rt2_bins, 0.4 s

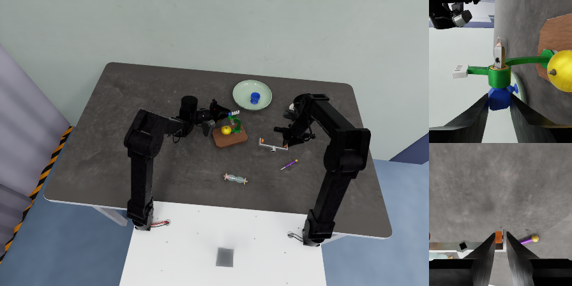R 348 -227 67, -13 19 -97, -1 -98 -19, 14. L 452 33 116, 41 -89 -22, -7 21 -98, 27. Camera -181 40 911, 52 3 -86, 9 -100 1

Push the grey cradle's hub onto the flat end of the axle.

0 127 136 132 142 112 145 255 128 128 128 127 129 129 237
